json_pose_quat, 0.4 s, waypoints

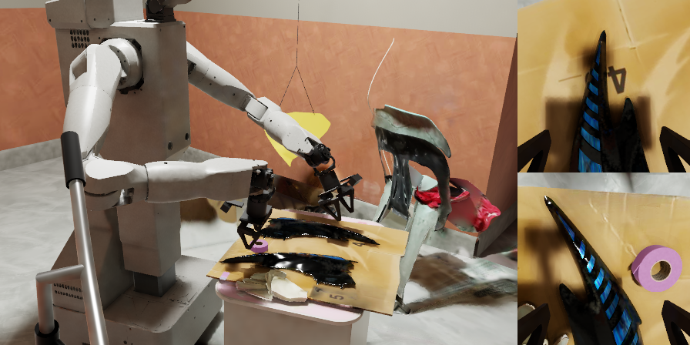R 479 -192 96, -17 15 -97, -3 99 15, 89. L 704 55 102, 51 -19 -84, -29 -96 3, 89. Camera 960 -1448 791, -33 88 -34, 94 35 0
{"right": {"position": [0.479, -0.192, 0.096], "rotation": [0.083, 0.019, -0.993, -0.076], "gripper": 0.089}, "left": {"position": [0.704, 0.055, 0.102], "rotation": [0.058, 0.949, -0.135, 0.279], "gripper": 0.089}}

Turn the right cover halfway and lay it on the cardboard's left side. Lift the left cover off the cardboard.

{"right": {"position": [0.497, -0.194, 0.102], "rotation": [0.072, 0.142, -0.987, 0.011]}, "left": {"position": [0.703, 0.052, 0.103], "rotation": [0.053, 0.948, -0.138, 0.281]}}
